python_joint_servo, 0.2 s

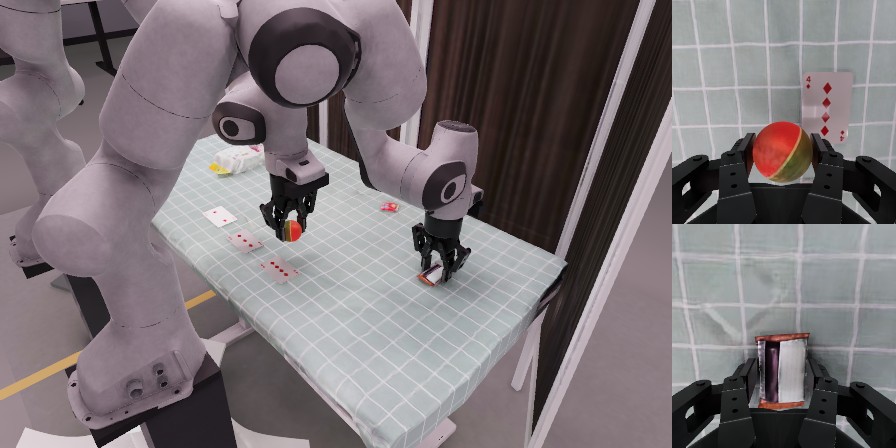R joints -44 35 28 -120 -32 148 -41, 553 -391 19, 0 -1 -100, 6 -100 1, 42. L joints -46 17 -2 -133 1 150 -6, 351 -139 77, 0 0 -100, -100 -3 0, 45. Camera -114 -869 679, 52 64 -56, 78 -63 0
right.servo_j([-0.769, 0.605, 0.494, -2.102, -0.551, 2.583, -0.717])
right.gripper.move(0.042)
left.servo_j([-0.803, 0.295, -0.038, -2.316, 0.024, 2.610, -0.099])
left.gripper.move(0.045)

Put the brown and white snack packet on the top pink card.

right.servo_j([-0.770, 0.615, 0.499, -2.103, -0.547, 2.588, -0.726])
right.gripper.move(0.022)
left.servo_j([-0.846, 0.289, -0.051, -2.351, 0.038, 2.640, -0.168])
left.gripper.move(0.025)
